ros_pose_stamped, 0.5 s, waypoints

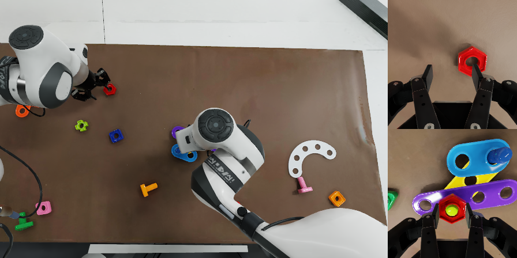R 529 -39 56, 0 -1 -100, 46 89 -1, 44. L 715 365 40, 0 0 -100, 68 -74 0, 59. Camera 459 14 760, 15 -2 -99, 0 -100 2
right_pose: {position: {x: 0.5293, y: -0.0388, z: 0.0558}, orientation: {x: 0.239, y: 0.971, z: -0.004, w: 0.003}}
right_gripper: {position: 0.0442}
left_pose: {position: {x: 0.7150, y: 0.3651, z: 0.0398}, orientation: {x: -0.932, y: -0.362, z: 0.001, w: 0.002}}
left_gripper: {position: 0.0595}

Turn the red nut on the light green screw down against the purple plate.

right_pose: {position: {x: 0.5266, y: -0.0389, z: 0.0542}, orientation: {x: 0.748, y: 0.664, z: -0.002, w: 0.003}}
right_gripper: {position: 0.0044}
left_pose: {position: {x: 0.7142, y: 0.3650, z: 0.0401}, orientation: {x: -0.932, y: -0.363, z: 0.001, w: 0.003}}
left_gripper: {position: 0.0593}
